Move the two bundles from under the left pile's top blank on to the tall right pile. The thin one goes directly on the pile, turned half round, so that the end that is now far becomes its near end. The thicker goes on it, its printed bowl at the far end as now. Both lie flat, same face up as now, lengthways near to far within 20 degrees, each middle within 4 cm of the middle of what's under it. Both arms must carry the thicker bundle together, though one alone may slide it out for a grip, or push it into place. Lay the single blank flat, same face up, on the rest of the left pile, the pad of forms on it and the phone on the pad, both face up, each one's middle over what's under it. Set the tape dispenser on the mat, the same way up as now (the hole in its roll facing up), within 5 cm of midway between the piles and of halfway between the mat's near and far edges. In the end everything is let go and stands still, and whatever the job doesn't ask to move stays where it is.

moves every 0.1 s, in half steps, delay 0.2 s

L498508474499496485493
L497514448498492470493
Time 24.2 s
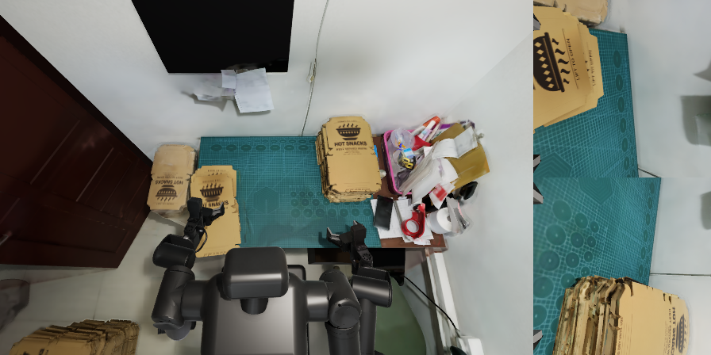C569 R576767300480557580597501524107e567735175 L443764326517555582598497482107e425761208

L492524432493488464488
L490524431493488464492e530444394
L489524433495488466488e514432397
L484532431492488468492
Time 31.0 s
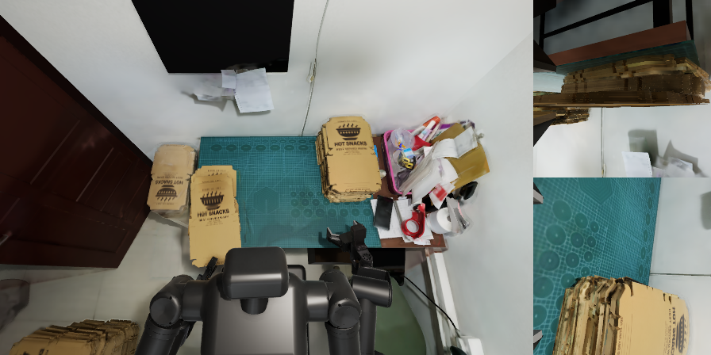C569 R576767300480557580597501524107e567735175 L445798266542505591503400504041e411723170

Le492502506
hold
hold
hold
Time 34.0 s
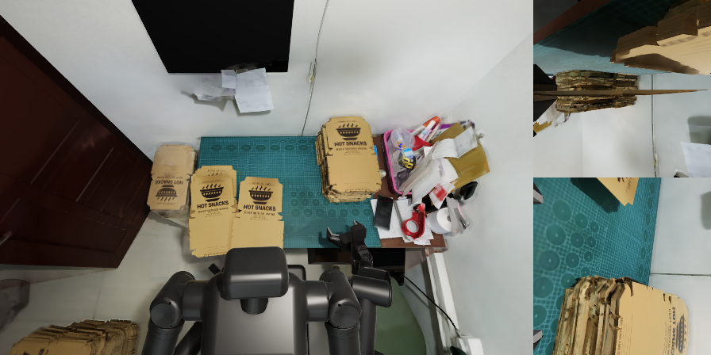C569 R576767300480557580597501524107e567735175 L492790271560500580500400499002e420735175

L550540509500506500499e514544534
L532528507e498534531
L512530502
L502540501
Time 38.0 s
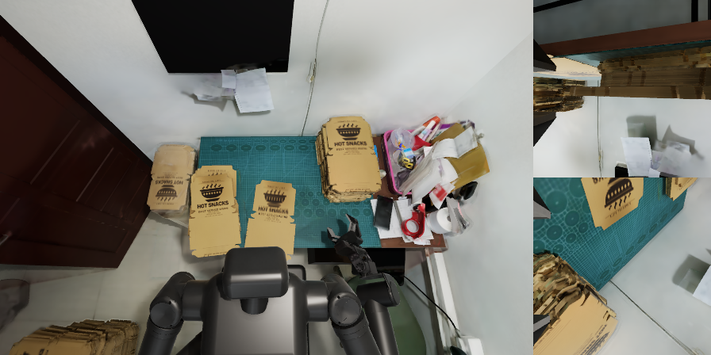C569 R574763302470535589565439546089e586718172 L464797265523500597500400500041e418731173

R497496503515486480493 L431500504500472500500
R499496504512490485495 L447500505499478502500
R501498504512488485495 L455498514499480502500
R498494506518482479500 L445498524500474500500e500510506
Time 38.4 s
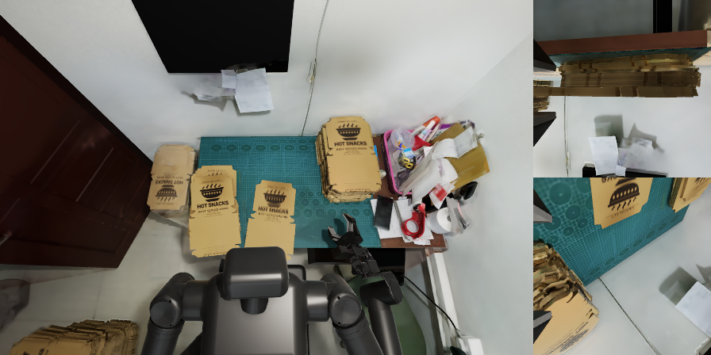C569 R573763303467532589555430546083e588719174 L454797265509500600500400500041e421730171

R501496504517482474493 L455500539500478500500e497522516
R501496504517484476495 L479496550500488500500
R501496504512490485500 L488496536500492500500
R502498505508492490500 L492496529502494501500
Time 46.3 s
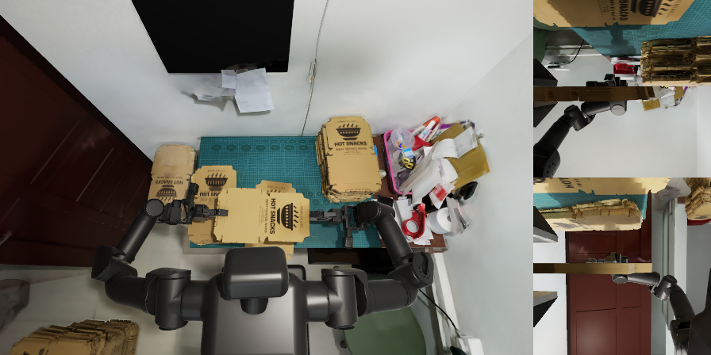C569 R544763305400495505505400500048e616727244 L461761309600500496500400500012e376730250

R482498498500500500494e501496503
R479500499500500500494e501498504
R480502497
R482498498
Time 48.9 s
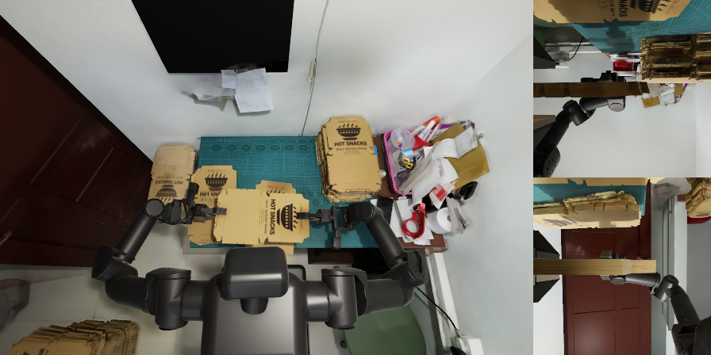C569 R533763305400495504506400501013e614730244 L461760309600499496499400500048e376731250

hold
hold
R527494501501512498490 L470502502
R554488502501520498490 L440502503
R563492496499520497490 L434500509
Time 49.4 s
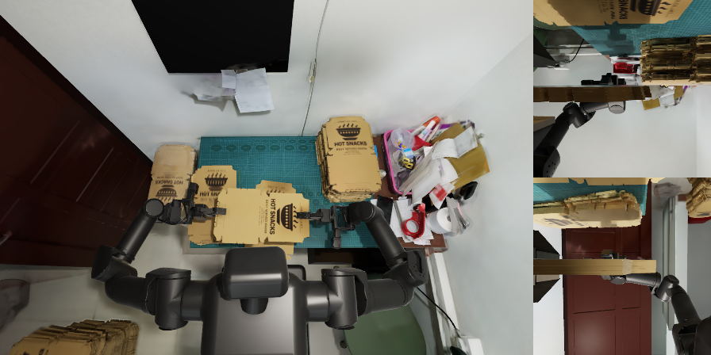C569 R535762306400494508506400499013e615727242 L459761308600500495500400500050e375729250

R554498502498526499490 L442502520502496511500
R552500509498534499490 L444506534504494520500
R550504509496534499490 L453506545507494530505
R547504505494534498490 L463506553507492534505e488464521
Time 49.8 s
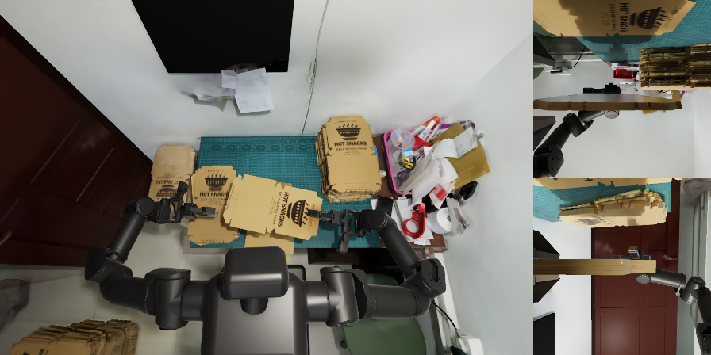C569 R547759309404494529505400497013e621716235 L446762312600507497507400499050e373725251

R546504507496534499490 L467502554508492532506e490464522
R545506505496532499490e497490440 L467508552507494534500
R547508505496534499490e485524414 L470506551507494534505
R552500514498538499490 L471504554509492535500
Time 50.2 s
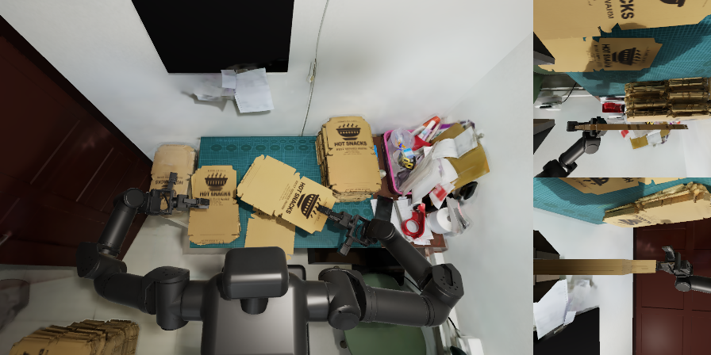C569 R556759312414495550505400497013e624706228 L440764321595530503530405496056e372719254

R550494515499538497490 L472504552507492534505
R548494514501536498490 L469504553508494532500
R548494514500536500490 L469506553508494532505
R547496516500536500490 L472506552508494532500e504480527
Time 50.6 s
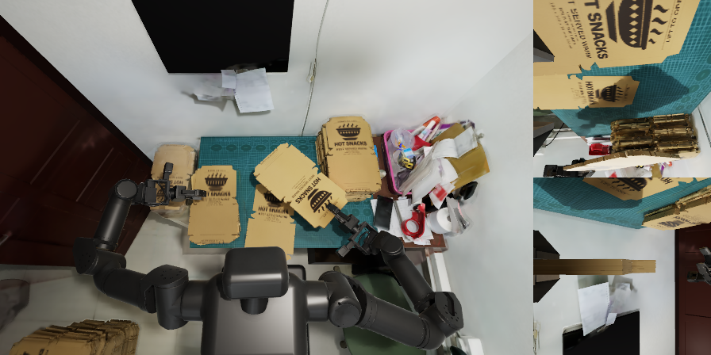C569 R567759316430497572503400498013e620711212 L433767332583554510555417493061e372716258

R548496514500536500490 L478506552508494532500e505480527
R546494514501536498490 L478508552507494534500
R545494516501536498490 L492512554507494534500
R544494515500534500490 L500514557507494534500
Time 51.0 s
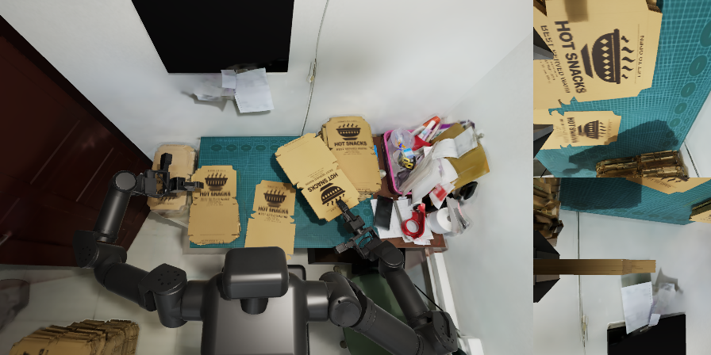C569 R578759319453497588502400498013e614715200 L426769342566573517575434492065e373714264

R543494517500534500490 L511518554508494532505
R541492516501534498490 L517520556508494532505
R539494516501532498490 L530526555506496532500
R535500516501528498490 L537526557506494532500
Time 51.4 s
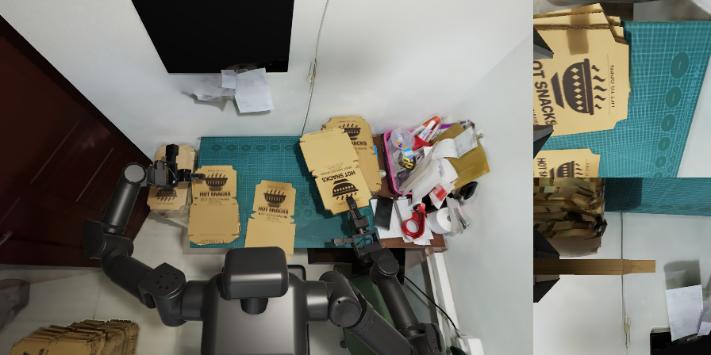C569 R589758323479499598502400499013e608720193 L425773354543587524590457494068e378715271

R515500512503514499490 L527516532504498518500
R509504510503508499490 L526516528504498514500
R513510511501508496490 L523520538506496521500
R518514510501510496490 L535522533504498520500
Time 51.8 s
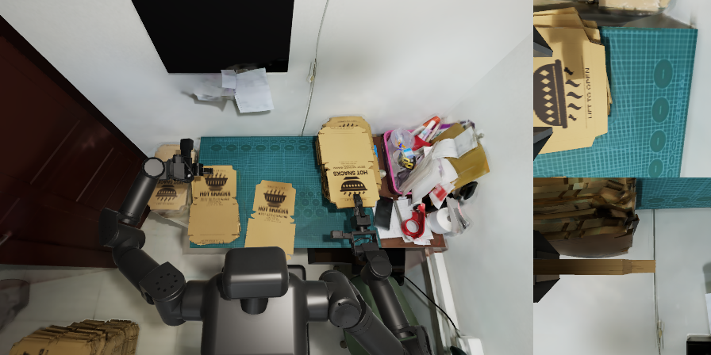C569 R596759326496499600502400499013e603725191 L430778363524593529597476496069e385718279

R504506506 L519512519502498511500
R502506505 L515508518501500509500
R504508506501500496490 L510510520502498511500
R504508506 L519510519501498509500
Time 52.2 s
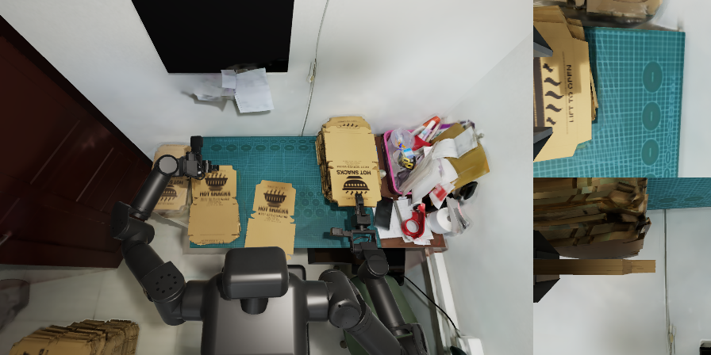C569 R599761327502499600502400499013e602728192 L434781369512594532599488497069e391720284

R501504504501500496490 L512510515501498509500
R501504504 L511506512502500507500
R501502504501500498490 L508504509
R499502504 L506504508501498504500
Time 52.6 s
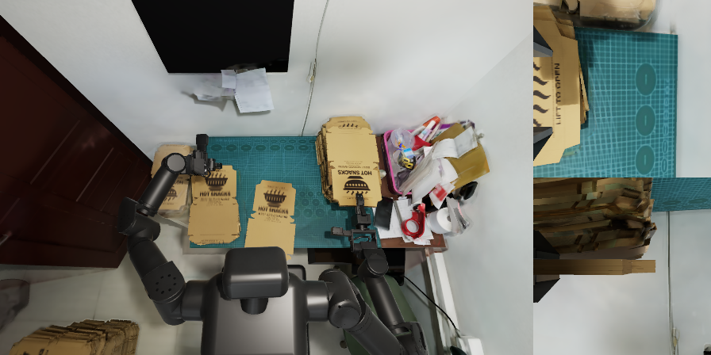C569 R600763328503499600501400499013e602729193 L437784372505594533600495498069e395721288

R499502504 L508504509
R501502504501500496490 L510506508501500504500
R499500504 L506504508
L506502506501500503500
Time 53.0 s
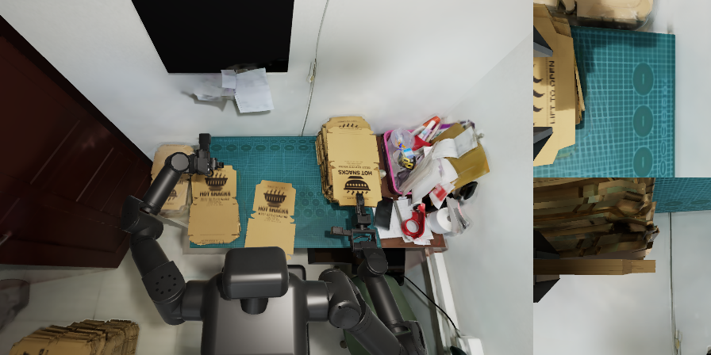C569 R601764328504499600502400499013e602730194 L437784374502594534600498499069e397721289

L503500503
hold
hold
hold
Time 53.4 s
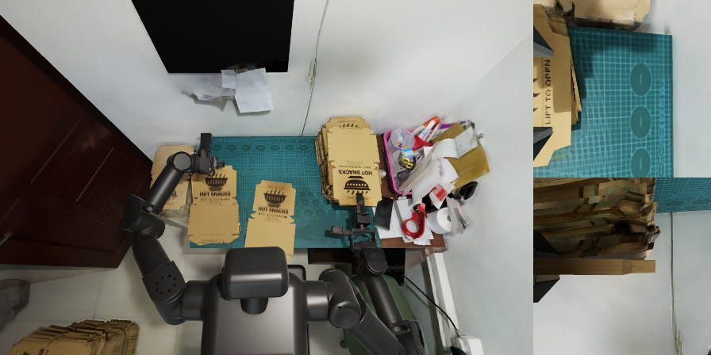C569 R601765328504499600501400499013e602730194 L438785375500594534600500500069e398721290

hold
hold
hold
hold
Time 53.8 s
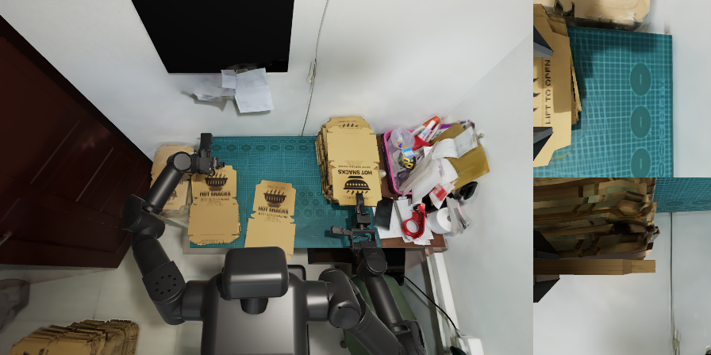C569 R601764328504498600500400498013e602730194 L438785375500594534600500499069e400721291

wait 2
R500500500500500500524 L499520521
R500500500500500500524 L498542544
R500504500498500499518 L497536535
R503506499 L498534531497496501500
R503506499 L497544539
R500506468 L498540529
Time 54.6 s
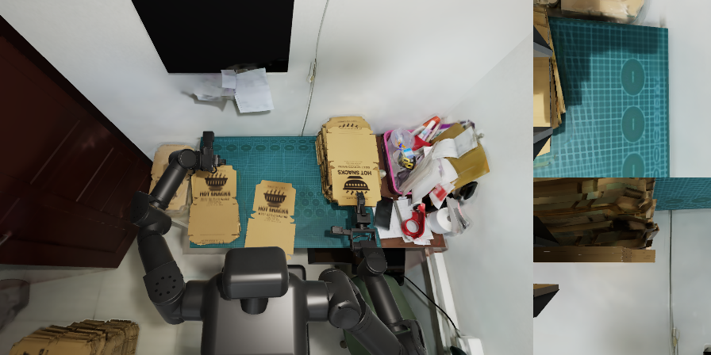C569 R600764329503497600500400497036e602730194 L438791381501594534600500500069e405721294

R498506438 L494528517
R498508425 L494526513
R487510428497498501500 L497528509
R473514431497494501500 L497528508
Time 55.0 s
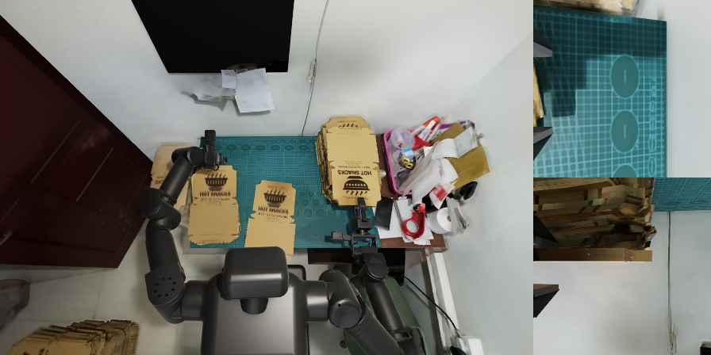C569 R600763321503497600500400497036e600726189 L438799387500594534600500500069e413720299

R472514446496494501500 L498522506
R461516459496490499500 L497510490
R444516466498484499500 L497502478
R439520468497482501500 L496502473
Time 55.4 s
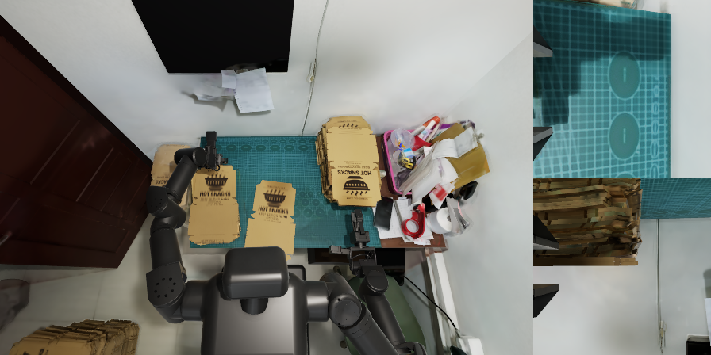C569 R595764310499498600500400498036e597720181 L438803388500594534600500500069e416720299

R436520472497482501507 L498502468
R431522472497482501507 L499504460494500498500
R431520472497480501505 L497510453492500499500
R431520472497480501500 L499512449492502499500
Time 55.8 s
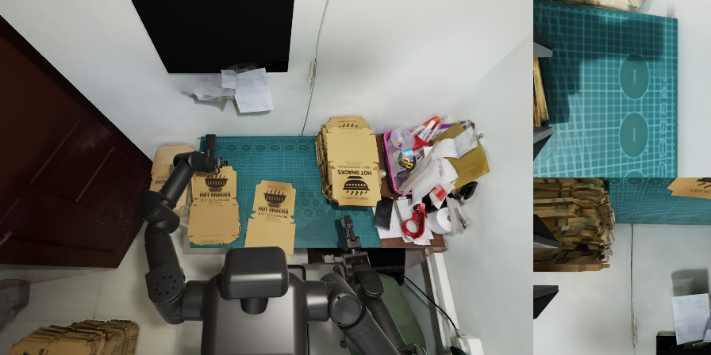C569 R581767303485498599499400497041e598717180 L438803382500594534600500501070e409723295

R431520472497482501500 L498514444490502499500
R432520470497482501500 L497514442489500501500e478528471
R431518472497480501506 L498512444491500501500e481528470
R431518472497480501506 L500514443490502499500
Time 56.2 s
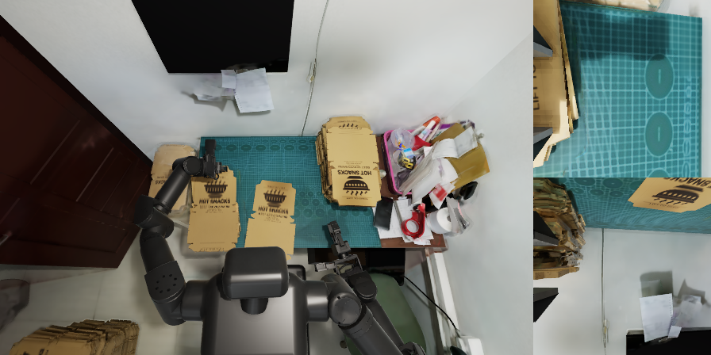C569 R567770298471498596500400498043e599717181 L438803373499596529600501501070e404726290

R431518472497482501500 L498512444490502499500
R431518472497482501500 L498510463494500500500
R431518472497480501500 L497508484
R433518473497480501500 L498506493
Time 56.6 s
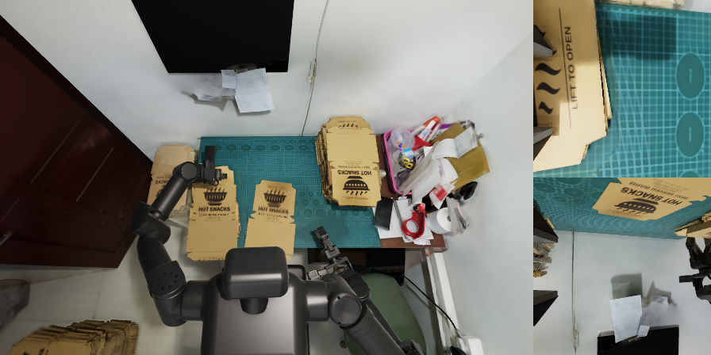C569 R553774293458499591500400499048e599718182 L438804365500597525600500501070e401729286

R433518473497482501506 L497488497
R431518472497482501506 L498470499
R431518472497480501500 L498458506
R433518473498480499500 L497450497509500499500
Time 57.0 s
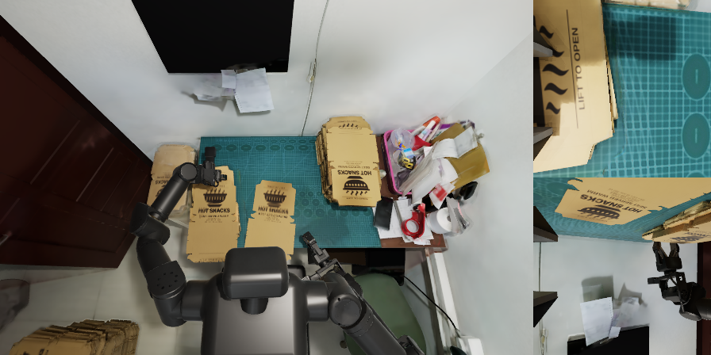C569 R539776288446499584500400499053e600721184 L438802364500597524600500501070e399729285

R433518475500482500500 L496446482513500500500
R438516477499484502500 L495456473511500499500
R461512484497490501500 L500472483507502498500
R468510487498490499506 L498476482508500501500
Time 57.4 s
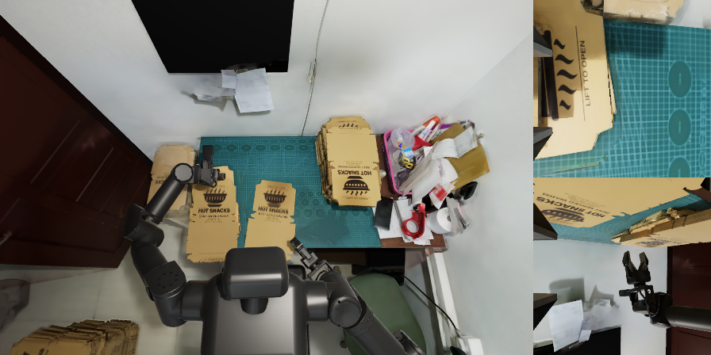C569 R527779283436499577500400499054e599724186 L438793362500596529600500501070e395728282

R465510484498490499506 L496474480508500501500
R467510485497492501500 L497478478507500498500
R473510486497492501500 L497480484506498500500e484506478
R478508490498494499500 L498484487506500500500
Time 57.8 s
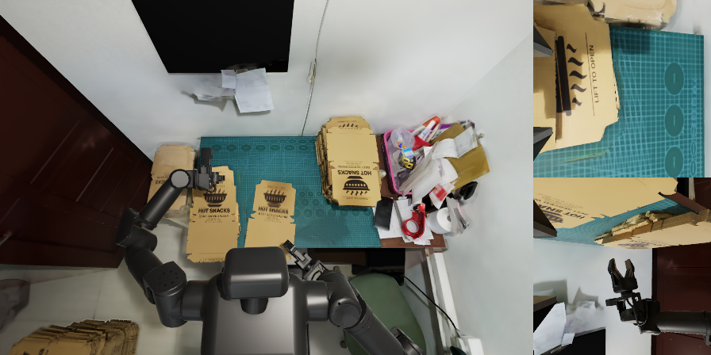C569 R519780280430499572500400499059e598727187 L438787358500593536600500500070e389728277

R484508492 L499488489
R486506493500496500500 L494490492
R487506494 L496490494502500501500
R489506494498496499500 L496492494504500501500
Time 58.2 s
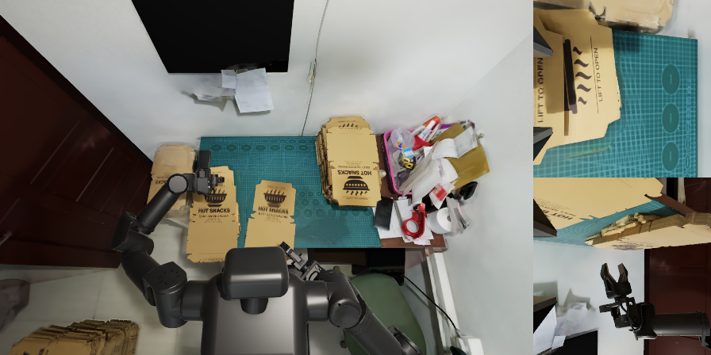C569 R516781279428499569500400499059e598728188 L438784355500593538600499500070e387729274

R488506492 L496492494
R490506492 L496492494502498501500
R489504494497498501500 L497492497
R495504496 L497498497
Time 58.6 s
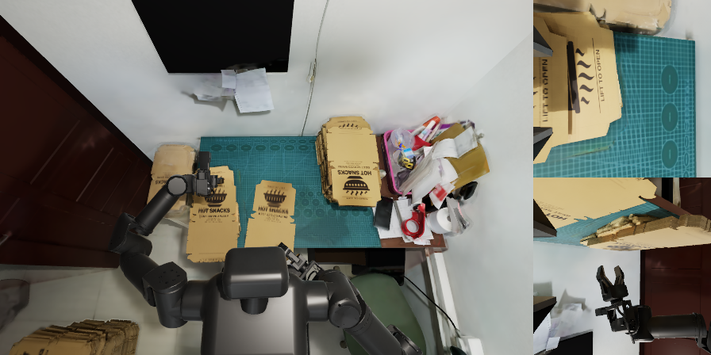C569 R514782278427500568500400499059e598729188 L438782354500592540600500500070e386728273

R497504497 Le492492497
R499504496 L496500501e492492497
R499504496
R499504496
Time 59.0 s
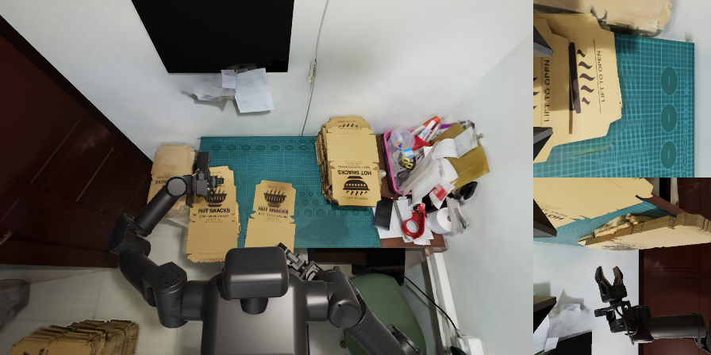C569 R513782278426500568500400500059e597729189 L438782354500592540600500501070e385728272

R499504497
R499504497
hold
hold
hold
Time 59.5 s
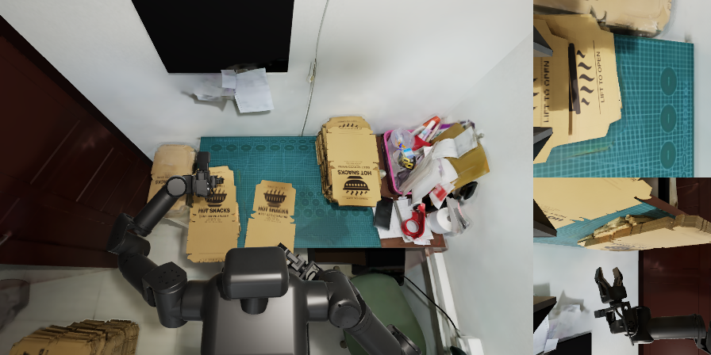C569 R513782278426500567500400500059e597729189 L438782354500592540600500501070e383727270

hold
L495500471506496487500
L490502442510490476500
L484506442506492481500
L488508441506494481500
L489504435510490476500
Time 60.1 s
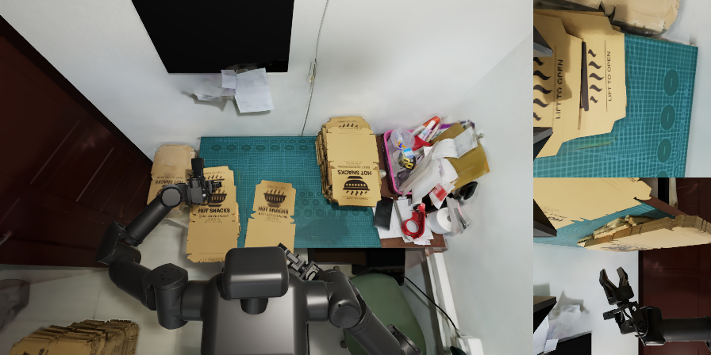C569 R513782278426500567500400500059e597729189 L437782346509589545599487505070e377724260

L487508439506492483500
L488510437504494482493
L489506433508490475493
L487510439506492483495
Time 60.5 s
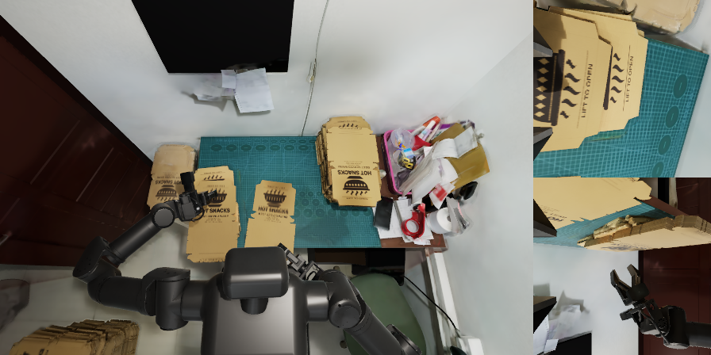C569 R513782278426500567500400500059e597730189 L435782336519584551596472510069e369715248

L490514431503494484500
L489510427506492477500
L490514431502494482500
L490514431502492482495
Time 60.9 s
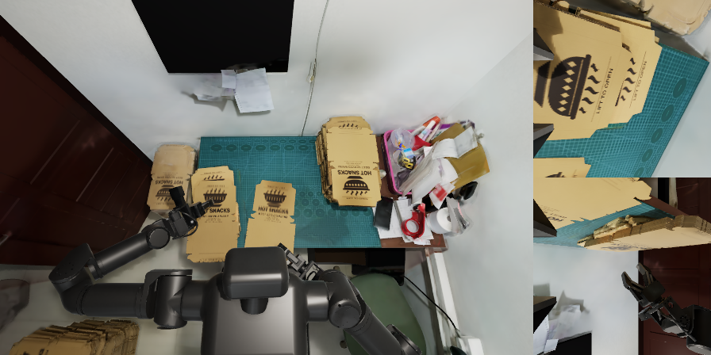C569 R513782278426500567500400500059e597730189 L433782326529575559589455513064e364698242

L489508428506490477495
L489514433502494482500
L489514435502492482500
L488508430507490475500
